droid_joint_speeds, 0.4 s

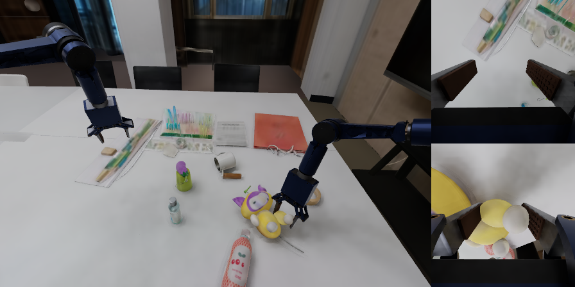R joints -13 44 -79 111 66 89, 417 -244 62, -16 19 -97, -76 -64 0, 58. L joints -12 43 -73 92 -80 114, 619 337 265, 35 15 -92, 38 -92 0, 75. Torso joints 35. Base. Camera 19 2 688, 80 -2 -60, -3 -100 0

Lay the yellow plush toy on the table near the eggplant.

[-0.05, 0.04, 0.04, -0.02, -0.03, -0.02, 0.36, 0.00, 0.00, 0.00, 0.00, 0.00, 0.00, 0.00, 0.000, 0.000, 0.000, 0.000]
